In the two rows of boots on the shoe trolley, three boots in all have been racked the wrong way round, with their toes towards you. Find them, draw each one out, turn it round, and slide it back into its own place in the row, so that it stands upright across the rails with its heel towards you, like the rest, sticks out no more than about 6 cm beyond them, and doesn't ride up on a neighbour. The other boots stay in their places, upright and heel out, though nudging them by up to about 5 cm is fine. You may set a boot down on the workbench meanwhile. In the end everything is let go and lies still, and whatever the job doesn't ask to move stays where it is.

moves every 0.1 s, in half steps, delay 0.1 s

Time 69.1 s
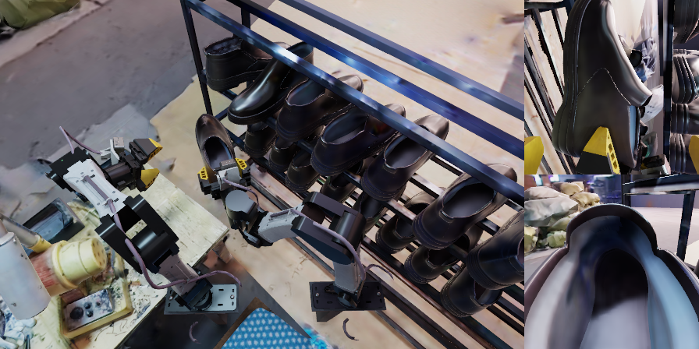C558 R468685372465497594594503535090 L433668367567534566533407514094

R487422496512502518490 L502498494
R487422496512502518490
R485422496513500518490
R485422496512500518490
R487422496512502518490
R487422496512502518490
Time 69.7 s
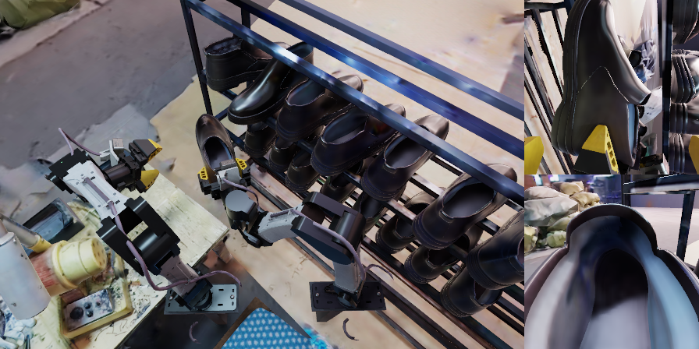C558 R468685372465497594594502535090 L433668367567534567532407515094

R485422496512500518490
R485422496512500518490
R485422496512500518490
R485422496513500518490
R485420496513500518490
R488428497512500518490
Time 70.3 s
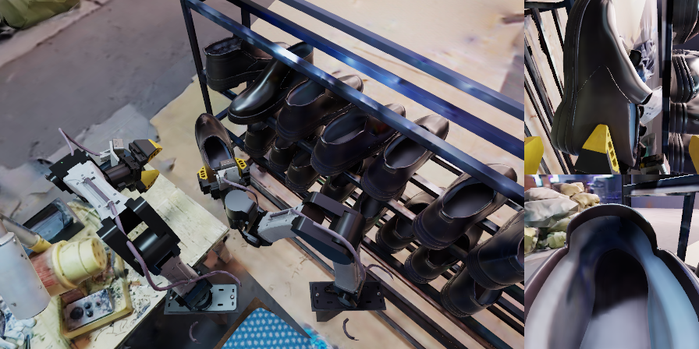C558 R467683372465496594594503535090 L433667366567533567532406515094

R490438497508502515490
R492438498508502515490
R492438498508502515490
R492440498508500515490
R490440497508500515490
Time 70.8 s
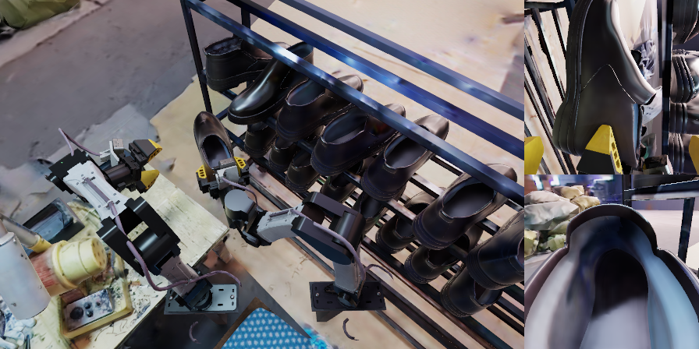C558 R467683372465495594594503535090 L433667366567533567532406515094

R487446486507506512490 L493496494501496502500
R484454475504514509490 L488492490503494503500
R485462479503524505490 L482488484505490504500
R488470492501534502490 L478486483505488504500
R496476520502544501490 L476486483505488504500
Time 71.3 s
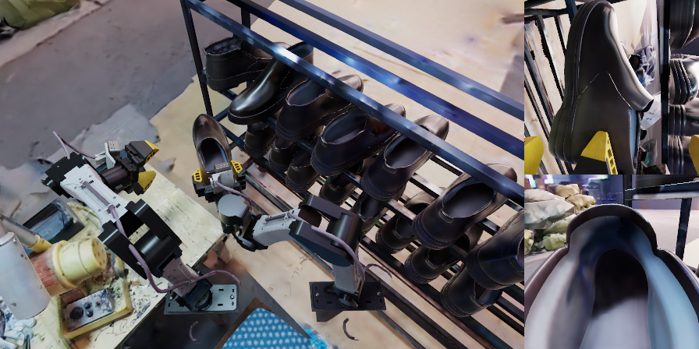C558 R464683368471497596596502529090 L430666364562533571533407515094

R502480536500550500490 L475486485507488504500
R496474544502552501490 L474488488507490504500
R487468544503552505490 L476488491507490504500
R480464546502550507490 L474486495507492506500
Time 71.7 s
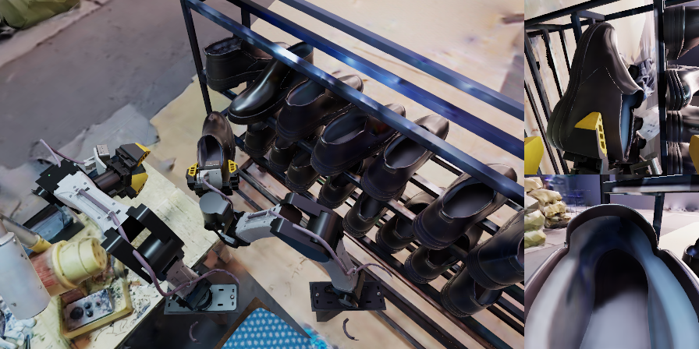C558 R461685375494497600600498506090 L426664362557532576532407515094

R480466548500548506490 L474484497509492507500
R483468551500546506490 L473484501509492507500
R490468557500542506490 L472482504510494509500
R502472567498538506490 L476480505509496507500
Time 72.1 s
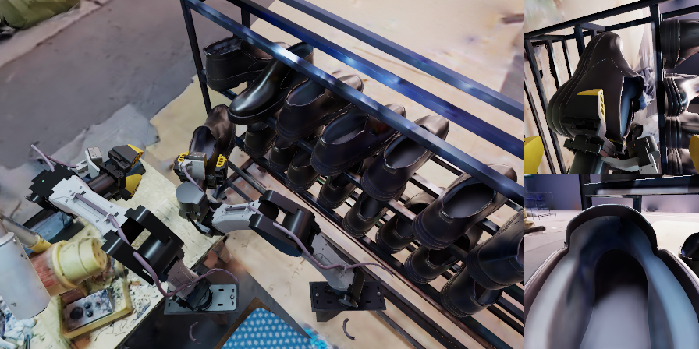C558 R454685384516497599599499484090 L422663361553531579533407514094

R508472573498534506490 L477480508509496507500
R517472580500530508490 L478482510509498507500
R522474581501526511490 L478484510507498506500
R529478581502522513490 L480486511507498506500
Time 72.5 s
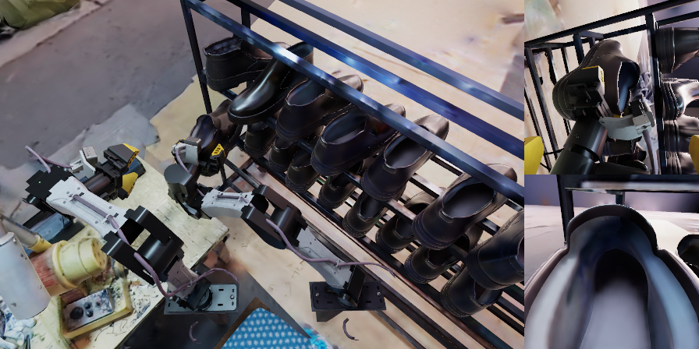C558 R455686397531500595595493469090 L420661361551529581534407512094

R534478578506520516490 L480490513507498506500
R537478573505516518490 L482492512505500504500
R538478569506514516490 L485492510
R539476567509510519490 L485492510
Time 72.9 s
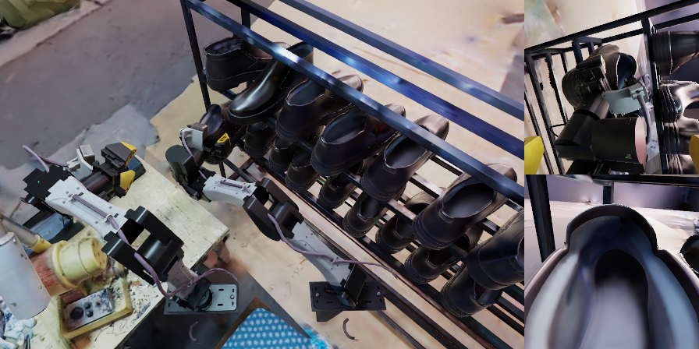C558 R461689410540502592591492460090 L419660362550528582535407510094

R538474565509508519490 L485496508
R537474560506506514490 L485500508
R537472559508506515490 L485502510
R536472556508506515490 L485500510
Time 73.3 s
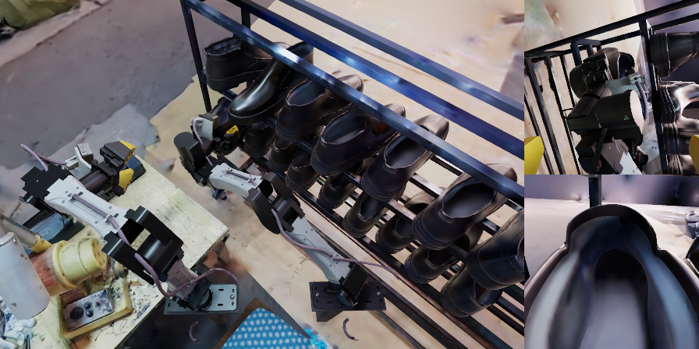C558 R467691420544503590590494456090 L419659362549528582536407510094

R536474554509506513490 L485500510502500501500
R536480548509506513490 L487500509
R537486544507506512490 L487502509
R527494531507504510490 L487502509
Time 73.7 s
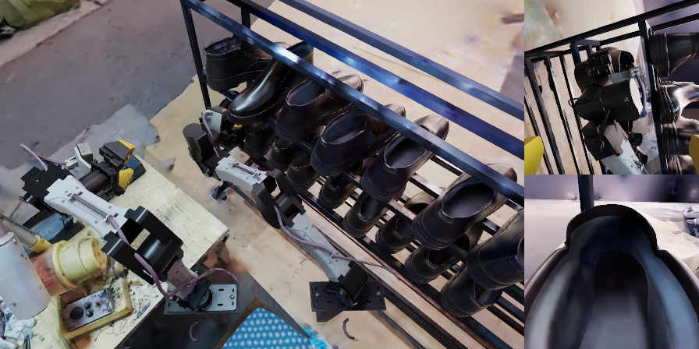C558 R472693428545505589589495455090 L419659362549527583536407510094

R521502521507506510490 L487502509
R521526514503506505490 L487502509
R521548512496506499490 L487502509
R518540509497506497490 L487502509
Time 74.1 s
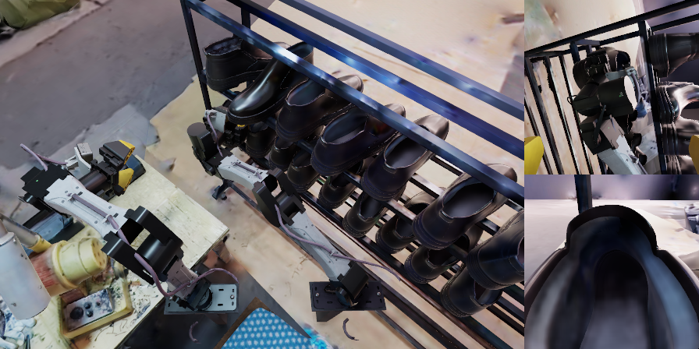C558 R474696430545505589589498455090 L419659362549527583535407510094

R517536507497506497490 L487502509
R517536507495506494514 L488502507
R515536506495506494506 L492502506
R515536506495506494505 L495500503
